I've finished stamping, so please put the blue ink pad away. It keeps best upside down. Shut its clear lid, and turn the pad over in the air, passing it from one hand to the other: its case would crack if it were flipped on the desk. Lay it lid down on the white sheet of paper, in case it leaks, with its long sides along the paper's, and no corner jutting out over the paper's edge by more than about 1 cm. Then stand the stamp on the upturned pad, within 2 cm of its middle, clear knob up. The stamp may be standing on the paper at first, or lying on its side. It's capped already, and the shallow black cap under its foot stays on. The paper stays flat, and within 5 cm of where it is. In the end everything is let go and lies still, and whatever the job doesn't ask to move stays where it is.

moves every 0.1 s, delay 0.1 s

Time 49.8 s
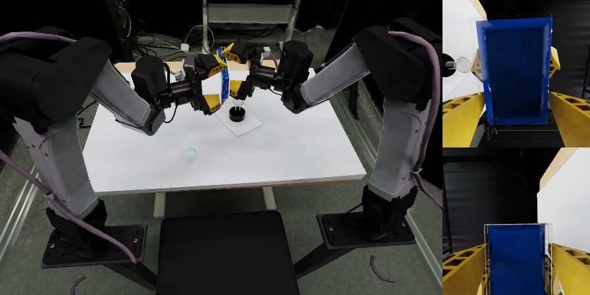C554 R504598393406501534500600497086 L507598379594499534499400499094

hold
L499502500
L499502500
L499502500
R506499506499502501490 L493502505499498500500
R511499510499504501490 L488502509499496500500
R514500513500503496490 L485502511500497505500
R519501516500503491490 L482503513501497510500
R521499515504502484490 L487497511505501515500
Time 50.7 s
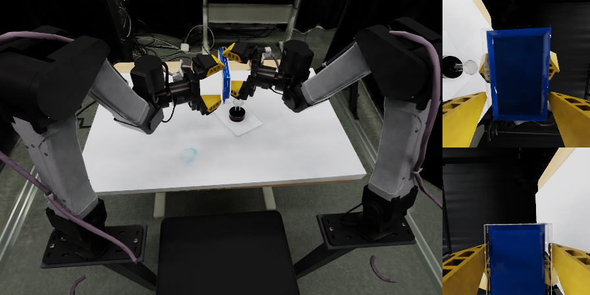C554 R506601394407505535503600493086 L505602381593504537503400504094

R521486512510499482490 L492487507512505518500
R521476510517497481490 L498484504516509520500
R521474511520495481490 L500485503517511521500
R524481510519495480490 L503488504518511522500
R526487510518495479490 L505489504518511522500
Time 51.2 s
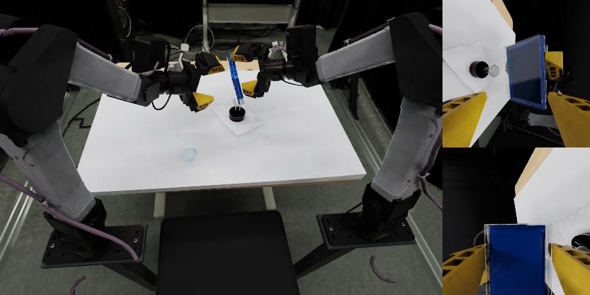C554 R514605398412534533531594488086 L502605384590532531532405506094

R528490510517495478490 L506491506518510522500
R529490511518495477490 L510492506518510522500
R531490512518495477490 L512496507517509523500
R533492512517496477490 L511503508514508524500
R535494511516496476490 L511511509512507525500
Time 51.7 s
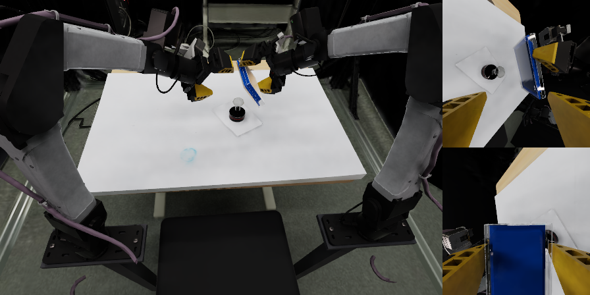C554 R525608399423558529559581496086 L505603384580554525558419488094

R536496511515496476490 L510518510510507525500
R537497511514496475490 L510519510509507526500
R538499511513496475490 L510518510508506526500
R539501510512496474490 L510517510509506526500
R540504509511497473490 L509518509508506526500
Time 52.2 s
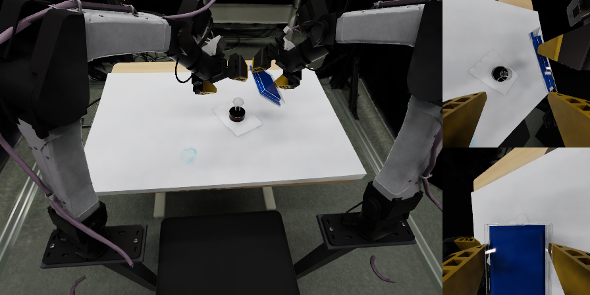C554 R537611400443576530581559506086 L510607386562575523578443474094

R540505509510497473490 L507519509508506526500
R541506508509497473490 L505520510507505526500
R531502507507498480490 L501515508506503519500
R530502507506499481490 L500514508506503517500
R528502506505499482490 L499513507504502517500
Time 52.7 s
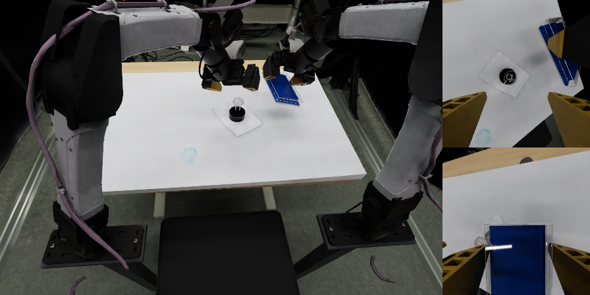C554 R549615401465587534594532514086 L514611387541588525588470463094

R528503505504499483490 L501514506504503517500
R523502504503500487490 L500514504503502513500
R521501504503500488490 L498513503502501511500
R519502503502500489490 L497511504501501510500
R519502502502500489490 L499511504501501510500
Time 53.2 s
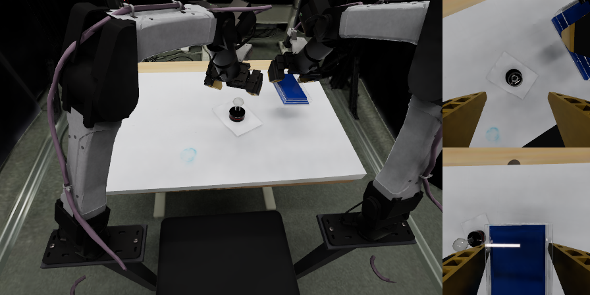C554 R555616403478590537597517517086 L515613388527592528590486459094

R518503502501501489490 L500513503501502510500
R518503501501501489490 L499513502501501510500
R518504501501501489490 L499513501501501510500
R515504501500501491490 L499511501500501508500
R512504500500501493490 L498510501500500505500
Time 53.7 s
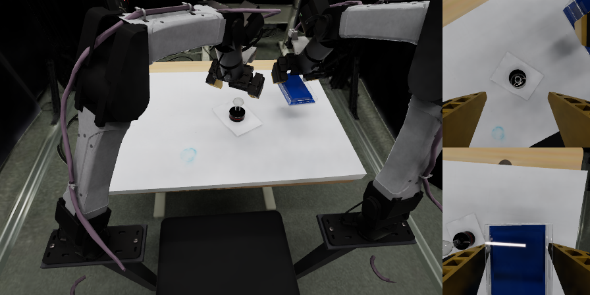C554 R559616403487591539598507518086 L515615389519594530590496456094

R509503499499500495490 L498509501499500504500
R508503499499500496490 L498509500499500503500
R507503499499501497490 L499509500
R507503499499501497490 L499509500
R506503499499501497490 L499508500
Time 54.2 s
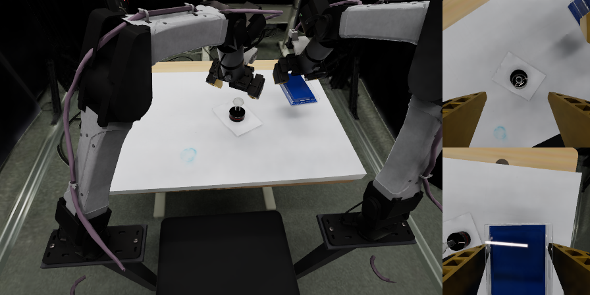C554 R560616403490591540598503518086 L515615389517594531590499456094

R505503499 L500505500
R503502500
R502502500
R501502500
hold
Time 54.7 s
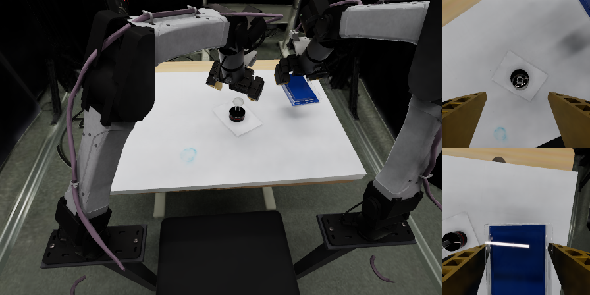C554 R561616403492592539598501518086 L515617390515594530590500456094

hold
hold
hold
hold
L503511500500500500465
L506519500500500500465
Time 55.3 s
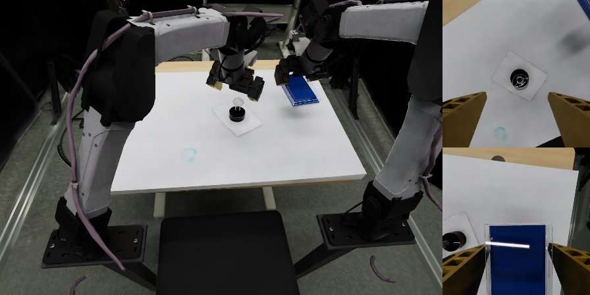C554 R561617403492592539598501517086 L515617390515594530590500456085

L506522499500499500483
L501527497498499502500
L498527498497499502500
L498525501498498501500
L497522500498498501500
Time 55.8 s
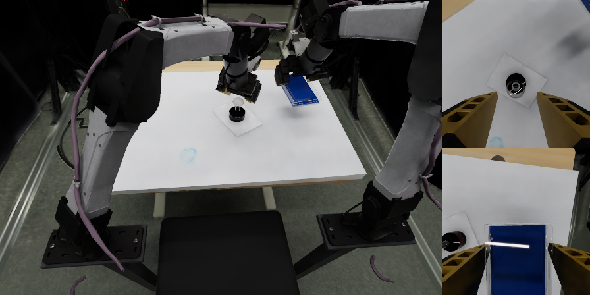C554 R561617403492592539598501517086 L518622391517593531589499455059

L496520499497498501500
L496519500497498501500
L496519501
L497518501
L496516501
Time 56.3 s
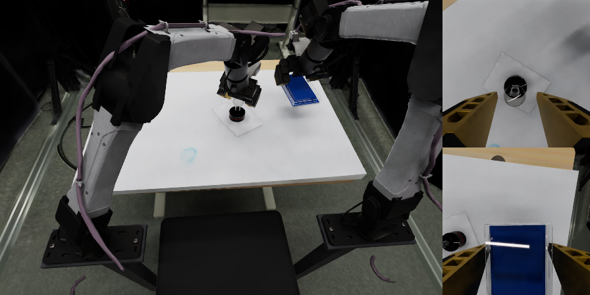C554 R561617403492592539598501517086 L519626391516594531589500455059

L495513500
L495512499
L495511499
L494511499
L495511499
L495510499
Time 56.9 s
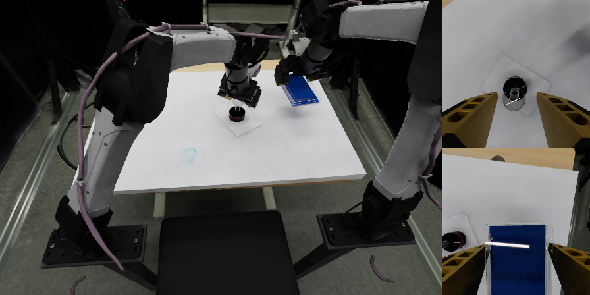C554 R561617403492592539598501517086 L519628392516594531589500455059

L495509498
L497506498
L498503499
hold
hold
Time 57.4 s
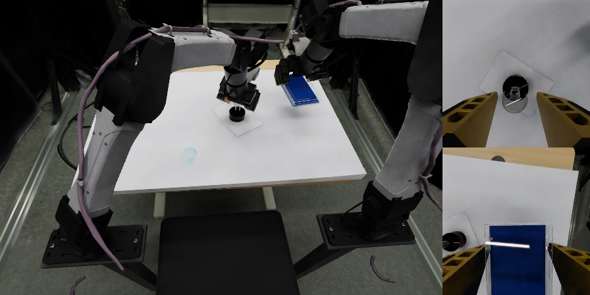C554 R561617403492592539598501517086 L518630391515594530589500455059

hold
hold
hold
hold
hold
L500499500500500500461
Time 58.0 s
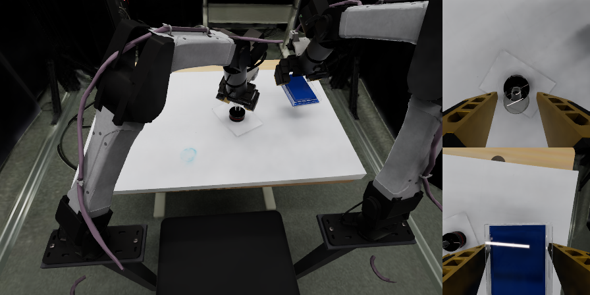C554 R561617403492592539598501517086 L518630391515594530590500456059

L501499500501500500461
L501499500501500500482
L501499500500500500488
L501499500500500500488
L501499500500500500488
L501493501501500499490
L502487501502500498490
L498474503503498498490
L495462505503495498490
R488503498500498501490 L481458507503492498490
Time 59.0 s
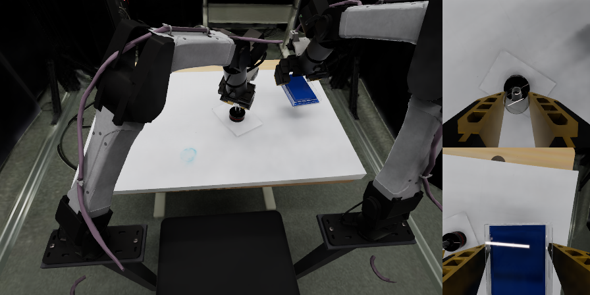C554 R561617403492592539598501517086 L517630391514595529590500457032

R476507497500496501490 L471456513505489496490
R471509496500495501490 L466457515506489496490
R460509495501493501490 L462463510505491498490
R456509494501493501490 L462473506504493499490
R453509494501494501490 L462480504503493500490
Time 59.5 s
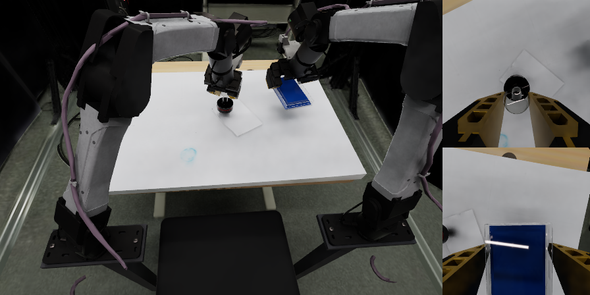C554 R553620402489592538597501524086 L506623394512595530595498468032

R465506497501496501490 L472481505503495500490
R466504498502497501490 L473479507504496499490
R463504499503496501490 L470478506505496499490
R456505498503495501490 L464477506505495499490
R465505496502496500490 L472477506505497499490
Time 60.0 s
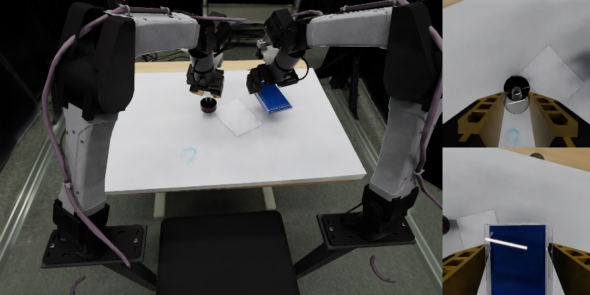C554 R538623401485592537595503532086 L492624395507595529597499477032

R467507496502497500490 L473477506505498499490
R465507498502496500490 L471478506504498500490
R458509497503495500490 L465478506504497500490
R466507496502496500490 L473477505504498499490
R472513495502495500490 L486478502504500499490
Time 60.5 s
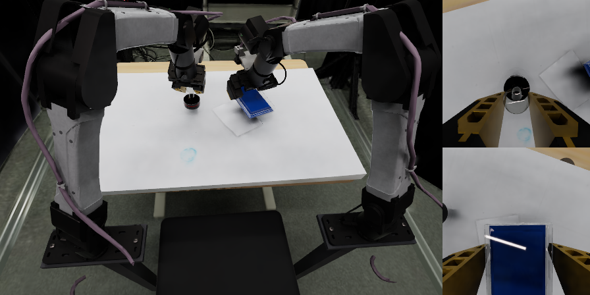C554 R525626400481591537592503539086 L481623398505595529599500484032

R478516497503494500490 L497480500504502499490
R480519496502493500490 L501482499504503500490
R482520492501492499490 L501482499504503500490
R484519490500492499490 L501482499504503499490
R489515490500494499490 L501482499504503499490
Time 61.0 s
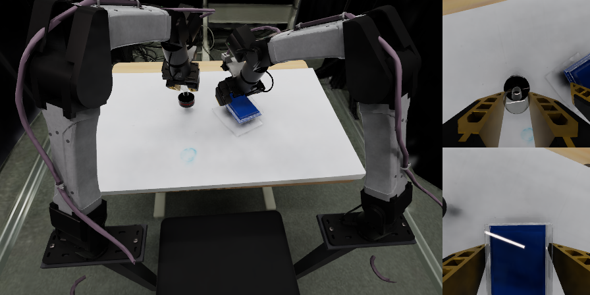C554 R515631400477590538589503546086 L476622399504595530599500487032

R494516489498496498490 L502483499503503499490
R497517489497497497490 L501489500
R499520489497498497490 L501496500
R499519489497498497490
R498518489497498497490
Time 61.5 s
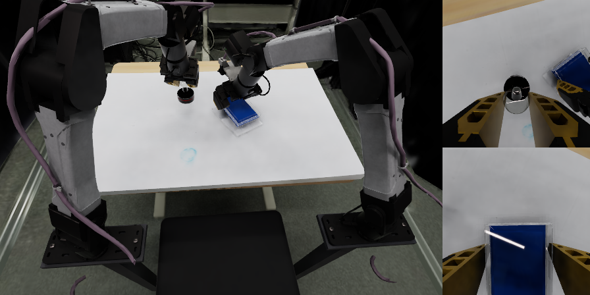C554 R514634400478590537588502548086 L476617399505594533599500485032

R498518488497498497490
R498516489497498498490 L502499501
R498512490497498498490 L502499501
R498510490498498499490 L502499502
R498509491498498499490 L502499502
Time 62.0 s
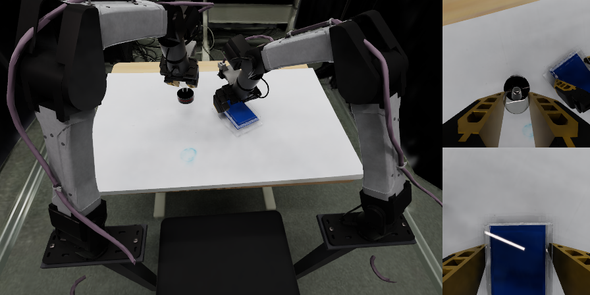C554 R514637399479591535587502549086 L476617398505594533599500485032

R498508491498498499490
R498508491498498499490
R499508491 L500502499
R499508492 L500502499
R501507494 L500502499
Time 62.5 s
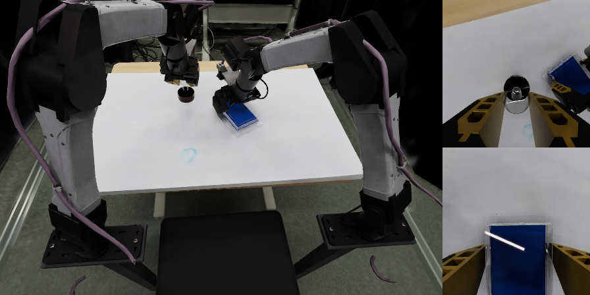C554 R513638398479591534587502550086 L476617399505594533599500485032

R502504497 L500502499
R501502499 L500502500
R501502499
R501502499
R501501499
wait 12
R501501500500500499514
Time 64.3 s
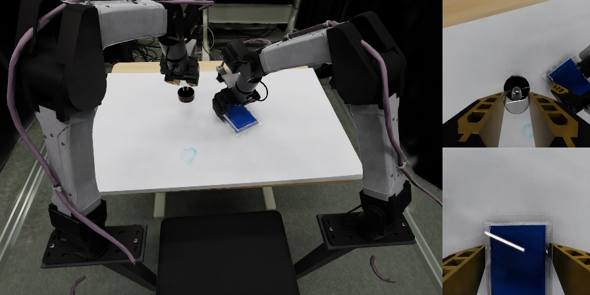C554 R513639397479592534587502550086 L476617399505594533599500484032

R501501500500500499509
R501500500500500500507
R499498501
R499498502
R499498502
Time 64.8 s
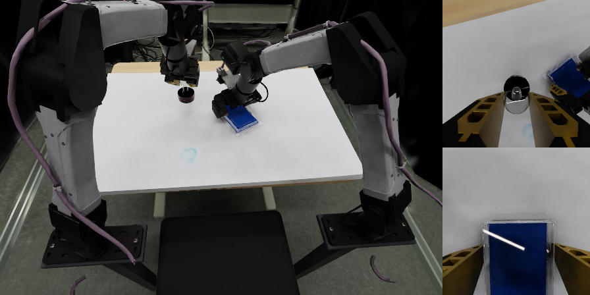C554 R514640397479592533587502550093 L476617399505594533599500484032

R499498502
R499498502
R498491503502500501500
R497484504503500502500
R496474505505500504500
R495465506507500505500
R494455507509500507500
R493447508510500508500
R501441509508504506500
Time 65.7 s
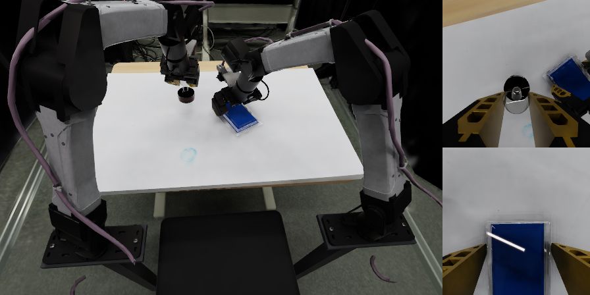C554 R513636397478591535586502550093 L476617399505594533599500484032

R508439510506509505500
R507448512505509504500
R515449518507511505500 L510500498500501500490
R528453519506512504500 L520500497501503500490
R540455520505514503500 L528500496501505500490
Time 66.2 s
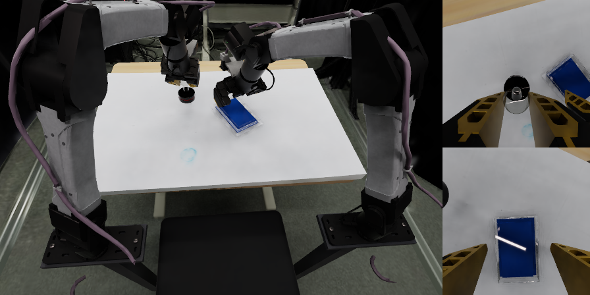C554 R516627396479591535589503546093 L478617399506594533599500483032

R534460519506513503500 L521500497501503500490
R535466515506511503500 L523498498501503500490
R538471510504511502500 L528496498501503500490
R547475508503511501500 L536495497501505500490
R539478507503509501500 L528496497501504500490
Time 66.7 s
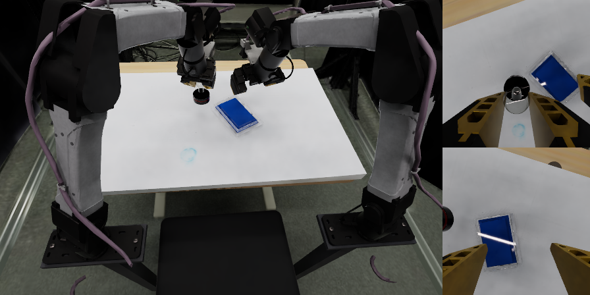C554 R530620400483591538594503535093 L490616397509594532597499475032

R538480506502508501500 L527497497501503500490
R540481504502508500500 L528497498501503500490
R546480505502509500500 L536497497501504500490
R537480505503507501500 L528498497501504501490
R536478505503507501500 L525504498502504501490
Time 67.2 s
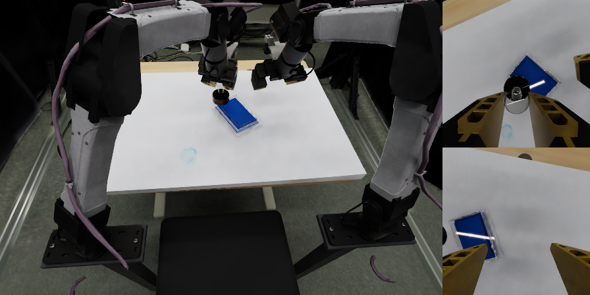C554 R546619402489592537597502523093 L505615394513594532594498467032

R534479503502506500500 L522507499502505501490
R536479503502506500500 L522509499502505501490
R532479504502506501500 L521509500502506500490
R526479503503505501500 L517506501503505500490
R516480503504503501500 L510507503502504500490
